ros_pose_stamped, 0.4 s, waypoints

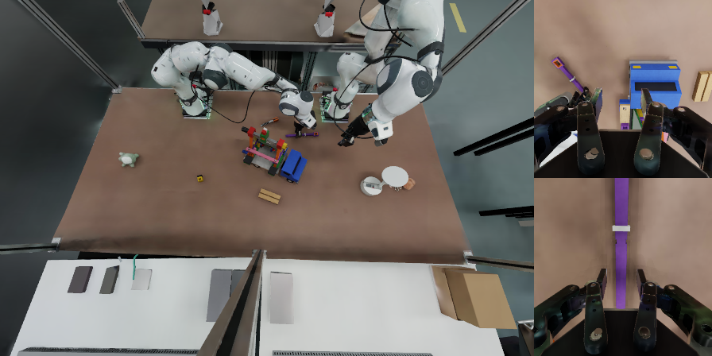R 209 224 25, -1 3 -100, 100 9 0, 40. L 454 367 364, -8 -19 -98, 91 -42 0, 43. Camera 877 25 1053, -31 0 -95, -2 100 0
right_pose: {position: {x: 0.2094, y: 0.2236, z: 0.0250}, orientation: {x: -0.673, y: -0.739, z: -0.008, w: 0.013}}
right_gripper: {position: 0.0400}
left_pose: {position: {x: 0.4541, y: 0.3675, z: 0.3643}, orientation: {x: 0.837, y: 0.538, z: -0.086, w: 0.055}}
left_gripper: {position: 0.0435}

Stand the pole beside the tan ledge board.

right_pose: {position: {x: 0.2080, y: 0.2227, z: 0.0186}, orientation: {x: -0.673, y: -0.740, z: -0.007, w: 0.010}}
left_pose: {position: {x: 0.4541, y: 0.3675, z: 0.3644}, orientation: {x: 0.837, y: 0.538, z: -0.085, w: 0.056}}
left_gripper: {position: 0.0436}
